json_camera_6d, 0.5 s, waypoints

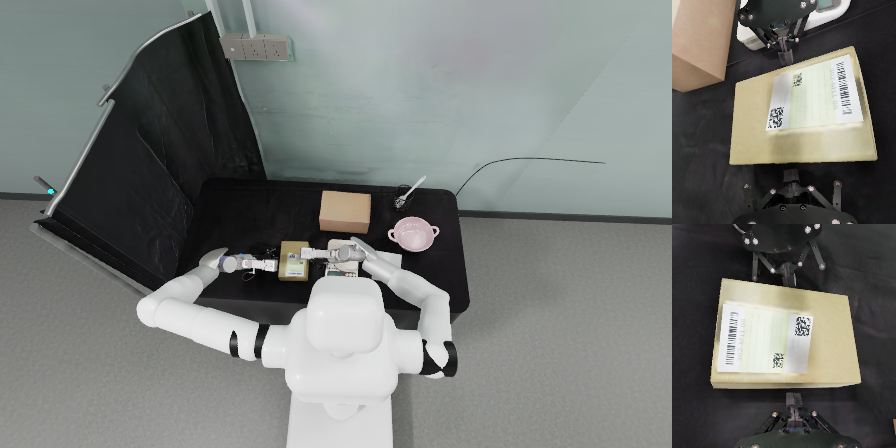R -97 149 1455, -62 16 76, 2 -98 22, 0. L -252 147 1456, 62 2 79, -2 100 -1, 0. Camera 1377, 1 -49 -87
{"right": {"position": [-0.097, 0.149, 1.455], "rotation": [-0.781, -0.152, -0.606, 0.019, -0.975, 0.221], "gripper": 0.000}, "left": {"position": [-0.252, 0.147, 1.456], "rotation": [0.787, 0.011, -0.617, -0.019, 1.000, -0.005], "gripper": 0.000}}

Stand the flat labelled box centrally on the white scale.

{"right": {"position": [-0.113, 0.152, 1.460], "rotation": [-0.784, -0.151, -0.603, 0.017, -0.975, 0.223], "gripper": 0.000}, "left": {"position": [-0.238, 0.150, 1.459], "rotation": [0.788, 0.010, -0.615, -0.019, 1.000, -0.008], "gripper": 0.000}}
